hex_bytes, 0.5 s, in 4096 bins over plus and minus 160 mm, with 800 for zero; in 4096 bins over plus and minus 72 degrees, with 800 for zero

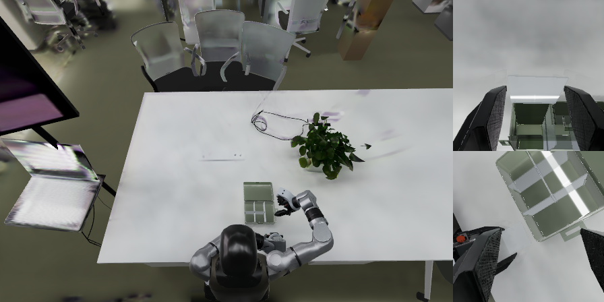R 229 1044 353, -57 82 1, 48 32 82, 64. L 202 1164 254, 0 91 41, -100 -1 2, 48. Camera 1192, -1 83 55, 100 2 0

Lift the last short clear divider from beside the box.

8008008008008008003697858026D18008008006D9
